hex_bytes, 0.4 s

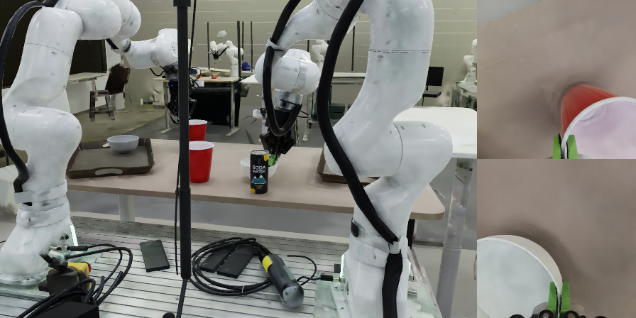R 106 381 1276, -21 97 -13, 82 24 52, 4. L -207 323 1606, 14 99 -8, 87 -16 -46, 4. Camera 429, 0 28 96, 100 0 0

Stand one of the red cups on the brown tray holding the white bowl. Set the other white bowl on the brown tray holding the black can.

7BE9F65427F77F5811FFE5FC7695C0800800800F49
